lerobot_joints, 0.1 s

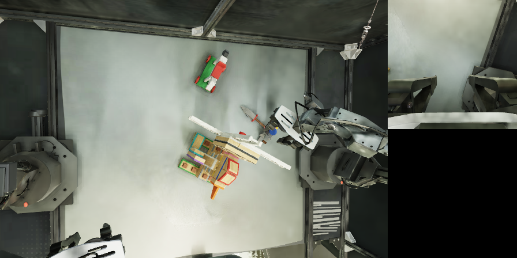R joints -33 -6 40 11 61 92, 105 -224 73, -20 4 -98, 63 77 -10, 53. L joints -32 -30 35 -1 85 48, -98 297 198, -5 -1 -100, -23 97 0, 50. Camera 144 198 711, -3 -24 -97, 1 -97 24
{"right_j1.pos": -33.0, "right_j2.pos": -5.9, "right_j3.pos": 40.1, "right_j4.pos": 11.3, "right_j5.pos": 61.4, "right_j6.pos": 92.1, "right_grip.pos": 98, "left_j1.pos": -31.6, "left_j2.pos": -30.1, "left_j3.pos": 34.7, "left_j4.pos": -0.8, "left_j5.pos": 85.0, "left_j6.pos": 47.8, "left_grip.pos": 91}

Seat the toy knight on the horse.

{"right_j1.pos": -33.1, "right_j2.pos": -5.3, "right_j3.pos": 40.1, "right_j4.pos": 11.1, "right_j5.pos": 61.6, "right_j6.pos": 92.2, "right_grip.pos": 100, "left_j1.pos": -31.6, "left_j2.pos": -30.1, "left_j3.pos": 34.7, "left_j4.pos": -0.8, "left_j5.pos": 85.0, "left_j6.pos": 47.8, "left_grip.pos": 92}
